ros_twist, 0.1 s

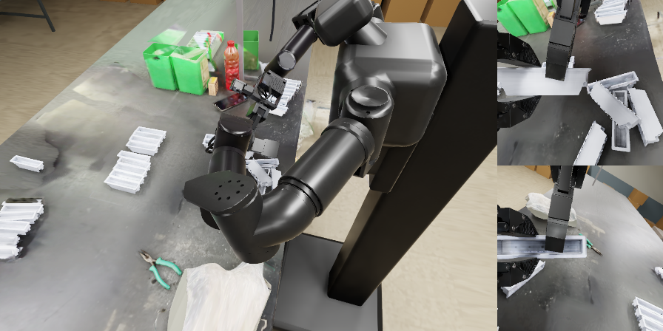R 318 17 196, 18 84 -52, 46 -54 -71, 28. L 352 42 204, 30 -57 -77, -1 80 -60, 42. Camera 82 711 893, 20 -65 -73, -96 -29 0

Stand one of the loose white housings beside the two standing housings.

right_twist: {linear: {x: 0.000, y: 0.000, z: 0.000}, angular: {x: 0.00, y: 0.00, z: 0.00}}
right_gripper: {position: 0.021}
left_twist: {linear: {x: 0.002, y: 0.001, z: -0.003}, angular: {x: -0.02, y: 0.01, z: -0.01}}
left_gripper: {position: 0.060}
